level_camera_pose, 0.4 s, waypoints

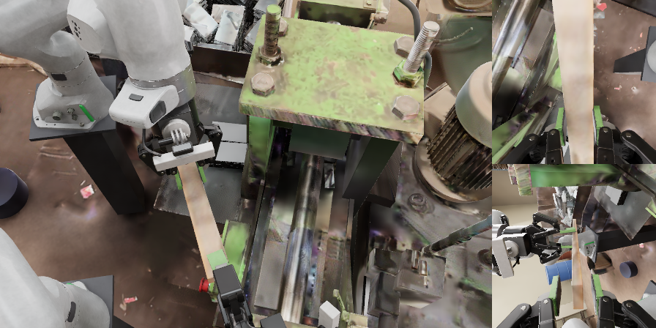R -35 578 154, -30 36 88, 11 93 -34, 40. L -97 636 329, 11 94 -33, -95 0 -32, 35. Camera 974, 0 87 49, 100 0 0
R491645289470536588511593466040 L476659332511594467405500468035

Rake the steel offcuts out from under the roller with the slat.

R489647293471534589510594467039 L476659332511594467405500468000
